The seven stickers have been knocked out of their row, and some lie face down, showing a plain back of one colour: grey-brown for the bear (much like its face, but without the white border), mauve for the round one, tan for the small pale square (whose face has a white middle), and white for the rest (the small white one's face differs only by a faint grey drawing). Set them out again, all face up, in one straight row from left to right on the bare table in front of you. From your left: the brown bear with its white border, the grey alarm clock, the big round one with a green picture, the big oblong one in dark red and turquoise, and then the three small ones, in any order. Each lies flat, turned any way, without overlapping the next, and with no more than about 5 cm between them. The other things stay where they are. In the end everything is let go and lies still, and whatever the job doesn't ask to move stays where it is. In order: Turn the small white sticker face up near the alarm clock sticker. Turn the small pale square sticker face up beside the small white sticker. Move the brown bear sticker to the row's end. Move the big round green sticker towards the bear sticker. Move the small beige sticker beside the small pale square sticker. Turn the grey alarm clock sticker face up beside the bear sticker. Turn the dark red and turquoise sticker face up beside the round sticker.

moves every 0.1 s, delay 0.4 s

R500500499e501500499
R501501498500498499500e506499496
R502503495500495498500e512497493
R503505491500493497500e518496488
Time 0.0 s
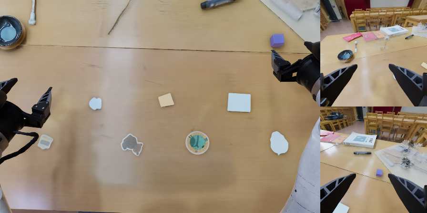C577 R581682327480560577597499526083e568675211 L430679303523556580596499473082e442669182

R504507488500492496500e523493484
R505508486500490496500e528490482
R504508483499488496500e532487480
R503507480499486495500e536482479
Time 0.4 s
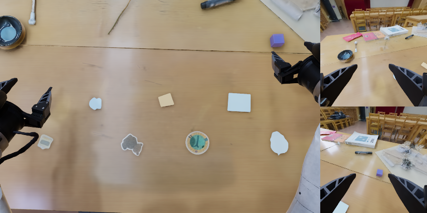C577 R581683326477560577595497531083e572674209 L430679303523556580596499473082e442669182

R500506477499484496500e539477478
R498505475499483497500e540472478
R496504473499483498500e541467480
R493502472498482499500e541462484
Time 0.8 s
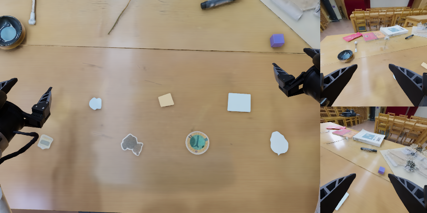C577 R582684320468561573589492546083e583669202 L430679303523556580596499473082e442669182

R490500470497481500500e541457489
R486497470497480502500e539453495
R483495471496480504500e536451501
R480492472495481506500e533449508
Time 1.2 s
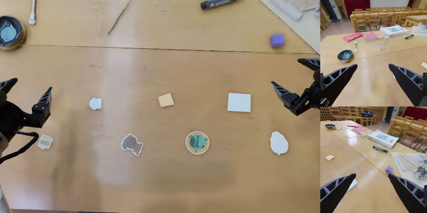C577 R578684309450562561571490569083e601655194 L430679303523556580596499473082e442669182

R476489473495482508500e529448514
R473488475495483509500e524449521
R471488478494484510500e519452528
R469487481493486512500e514455534
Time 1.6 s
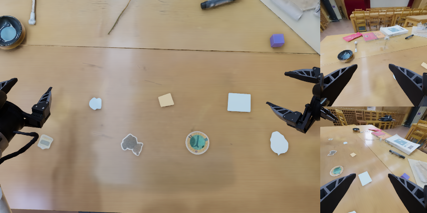C577 R571681299433559544552496585083e614639193 L430679303523556580596499473082e442669182

R467488483492488513500e509460538
R466488486492490513500e504465542
R465489490492491513500e499471545
R464491493492493513500e495477547
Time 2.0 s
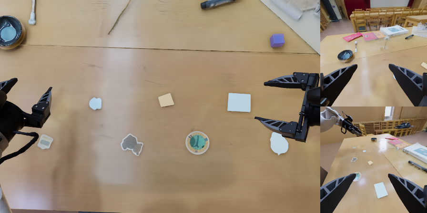C577 R558673290416549522529507595083e624619202 L430679303523556580596499473082e442669182

R465493495492495512500e491482546
R467496496492496511500e489488543
R468498497492497511500e487494541
R470499499492499510500e485498538
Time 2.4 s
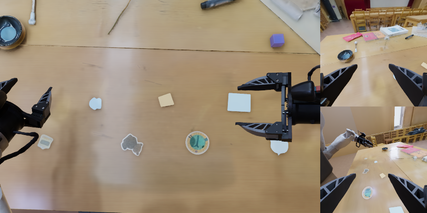C577 R543667286405531506513521597083e626606219 L430679303523556580596499473082e442669182

R472501500492500509500e485501533
R475503499493500508500e485503529
R479503499495500506500e487504524
R483503500496500505500e489503518
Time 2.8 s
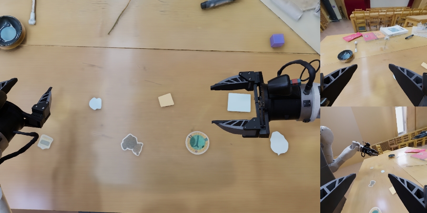C577 R529663286401514499504532595083e622601236 L430679303523556580596499473082e442669182

R488502501497501503500e492503513
R493502499e495502507
R497501499e498501503
hold
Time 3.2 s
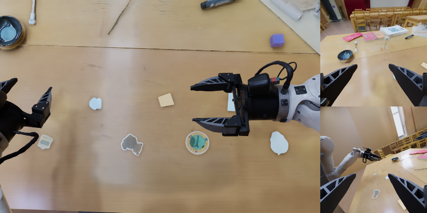C577 R519663287400501500500541591083e616601247 L430679303523556580596499473082e442669182

hold
hold
hold
Le499500500
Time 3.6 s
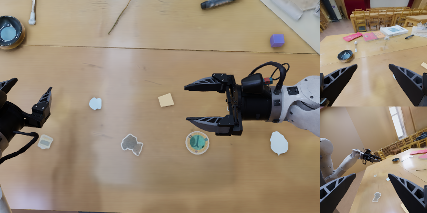C577 R517664287400501500500542591083e615602250 L430679303523556580596499473082e441668182

L499500500500501502500e494498499
L497501500499503504500e487496498
L496502500499505506500e481495498
L495503500499507507500e476492497
L494504500498508509500e471489497
L493504501497509511500e466486498
L494504501497510512500e462482499
L493504501497511512500e460478500
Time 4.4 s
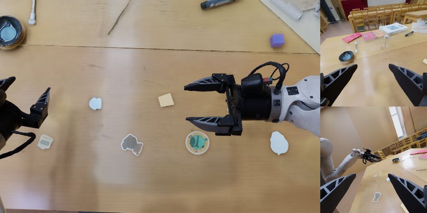C577 R517664287400501500500542591083e615602250 L429679303523558578595505468082e436667181

L494504501497513513500e458474503
L494504502496514514500e456470507
L495505502495515514500e456465511
L496505503495517515500e457461515
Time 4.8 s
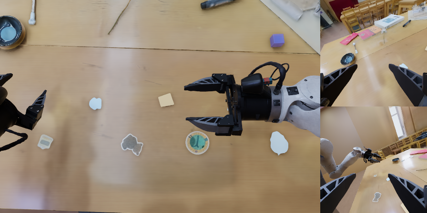C577 R517664287400501500500542591083e615602250 L426680303524565572586520453082e419659182

L498506503495517515500e460458519
L500506504495518515500e463455523
L501507504494519515500e467453528
L503507504493519514500e471451533
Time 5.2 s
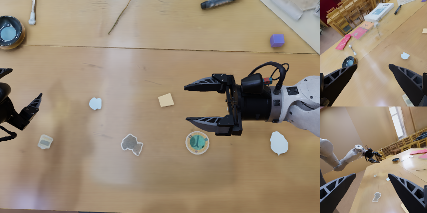C577 R517664287400501500500542591083e615602250 L424681305525573563567534434082e402645186

L506508503493519514500e477450537
L508508503493520514500e483451541
L511509503493520513500e490452545
L512510503493520512500e496454547
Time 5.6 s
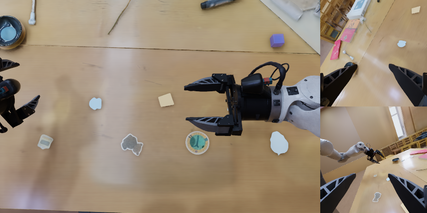C577 R517664287400501500500542591083e615602250 L425683306524582553543540419082e390629196

L515511502492520511500e503457550
L516511502492519511500e509459551
L517511502493519511500e515463550
L520513500493519510500e520468549
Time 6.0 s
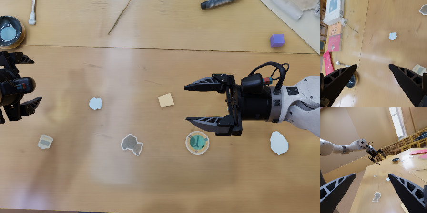C577 R517664287400501500500542591083e615602250 L430686308520591536505536407082e384607216

L521514498492518509500e524473547
L521514496492517508500e527477545
L522513496493517507500e529481541
L521513495494516507500e531485537
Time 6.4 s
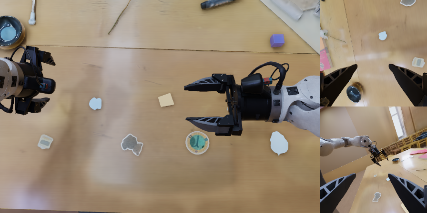C577 R517664287400501500500542591083e615602250 L438691308513597521474524407082e390592236

L521513494494514506500e531488534
L520513493494513505500e530492530
L518512493495512504500e529494525
L516511493496510504500e526496521
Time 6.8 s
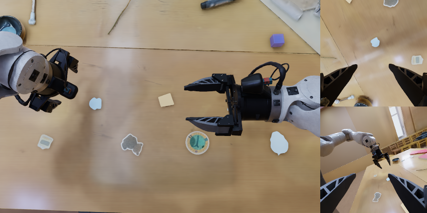C577 R517664287400501500500542591083e615602250 L446695306507599510452512413082e400584251

L514509494496508503500e523498517
L512508495497507502500e519499513
L508506497498505502500e514499509
L504504497498503501500e508500506
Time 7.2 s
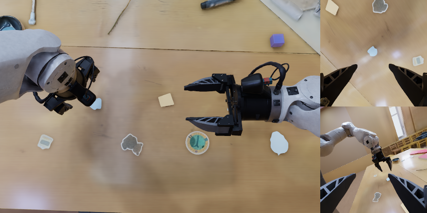C577 R517664287400501500500542591083e615602250 L454701303500600501435501424082e413580263

L502501499e503500502
hold
hold
hold
